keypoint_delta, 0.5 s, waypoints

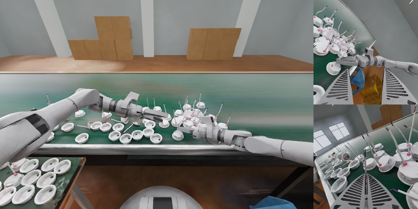R 141 564 592, -74 34 58, 67 45 59, 3. L 31 416 513, 96 28 -3, 21 -79 -57, 95. Base. Camera 617, 0 54 84, 100 0 0

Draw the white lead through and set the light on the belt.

R500508500503501503497497498 L498499503500496497499503502 B500500500
